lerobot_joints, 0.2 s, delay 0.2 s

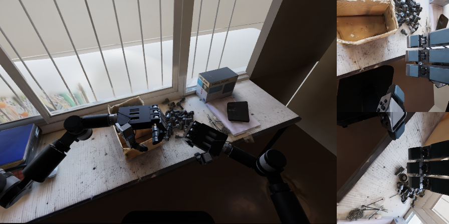R joints 96 -80 -76 -87 -89 -54 73, 474 -128 88, 28 -5 -96, -91 -34 -25, 37, tips -111 -64 131, -105 -107 131, -81 -126 132, -59 -146 125. L joints -102 -55 -78 95 -110 -52 -111, 410 73 223, -19 -6 -98, 71 -69 -9, 36, tips -112 67 130, -103 106 130, -80 126 130, -57 145 123. Torso joints 11. Base. Camera 40 1 779, 71 0 -71, 0 -100 0
{"right_j1.pos": 96.1, "right_j2.pos": -79.9, "right_j3.pos": -76.2, "right_j4.pos": -87.3, "right_j5.pos": -89.4, "right_j6.pos": -53.8, "right_j7.pos": 73.2, "right_grip.pos": 33, "right_thumb_x.pos": -111.2, "right_thumb_y.pos": -64.4, "right_thumb_z.pos": 131.5, "right_index_x.pos": -105.3, "right_index_y.pos": -107.4, "right_index_z.pos": 131.0, "right_middle_x.pos": -81.0, "right_middle_y.pos": -125.8, "right_middle_z.pos": 131.7, "right_ring_x.pos": -58.8, "right_ring_y.pos": -145.8, "right_ring_z.pos": 125.1, "left_j1.pos": -101.6, "left_j2.pos": -54.5, "left_j3.pos": -78.1, "left_j4.pos": 95.3, "left_j5.pos": -110.1, "left_j6.pos": -52.4, "left_j7.pos": -111.3, "left_grip.pos": 31, "left_thumb_x.pos": -111.9, "left_thumb_y.pos": 66.6, "left_thumb_z.pos": 130.0, "left_index_x.pos": -103.4, "left_index_y.pos": 106.4, "left_index_z.pos": 130.1, "left_middle_x.pos": -80.4, "left_middle_y.pos": 126.2, "left_middle_z.pos": 130.1, "left_ring_x.pos": -57.2, "left_ring_y.pos": 144.6, "left_ring_z.pos": 123.1, "t1.pos": 10.6, "forward.pos": 0.0, "left.pos": 0.0, "turn_left.pos": 0.0}

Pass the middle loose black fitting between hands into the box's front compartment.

{"right_j1.pos": 96.1, "right_j2.pos": -79.9, "right_j3.pos": -76.2, "right_j4.pos": -87.3, "right_j5.pos": -89.4, "right_j6.pos": -53.8, "right_j7.pos": 73.2, "right_grip.pos": 32, "right_thumb_x.pos": -111.3, "right_thumb_y.pos": -64.2, "right_thumb_z.pos": 131.6, "right_index_x.pos": -105.9, "right_index_y.pos": -108.1, "right_index_z.pos": 131.1, "right_middle_x.pos": -80.9, "right_middle_y.pos": -125.7, "right_middle_z.pos": 131.7, "right_ring_x.pos": -58.7, "right_ring_y.pos": -145.7, "right_ring_z.pos": 125.0, "left_j1.pos": -101.6, "left_j2.pos": -54.5, "left_j3.pos": -78.1, "left_j4.pos": 95.4, "left_j5.pos": -110.0, "left_j6.pos": -52.5, "left_j7.pos": -111.3, "left_grip.pos": 30, "left_thumb_x.pos": -111.2, "left_thumb_y.pos": 66.9, "left_thumb_z.pos": 129.9, "left_index_x.pos": -103.4, "left_index_y.pos": 106.3, "left_index_z.pos": 130.1, "left_middle_x.pos": -80.3, "left_middle_y.pos": 126.1, "left_middle_z.pos": 130.1, "left_ring_x.pos": -57.2, "left_ring_y.pos": 144.7, "left_ring_z.pos": 123.1, "t1.pos": 10.6, "forward.pos": 17.1, "left.pos": 10.3, "turn_left.pos": -0.8}
